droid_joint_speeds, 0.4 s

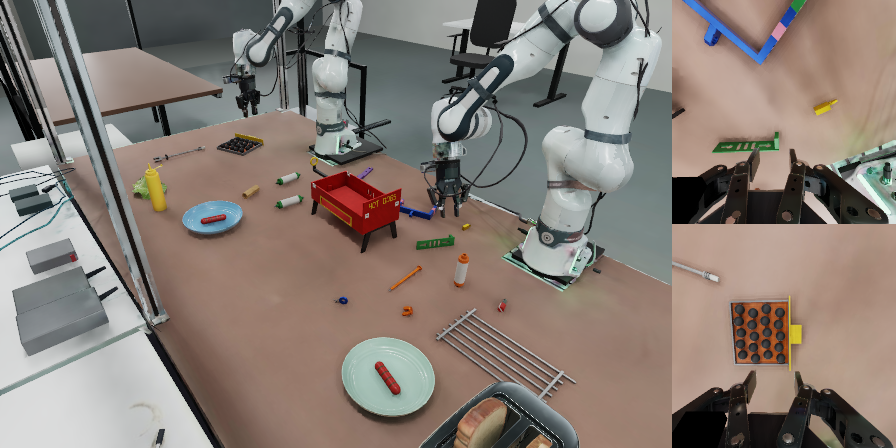R joints -22 -21 -36 -158 -14 140 25, 221 -831 155, 3 4 -100, -94 -35 -4, 51. L joints -26 -8 -52 -157 10 133 33, 116 241 89, 18 36 -92, -88 47 1, 38. Camera 1126 908 806, -53 -65 -55, -78 63 0

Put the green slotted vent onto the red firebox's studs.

[-0.01, 0.01, -0.01, 0.00, -0.01, -0.01, -0.01, 0.41, 0.00, 0.00, 0.00, 0.00, 0.00, 0.00, 0.00, 0.55]
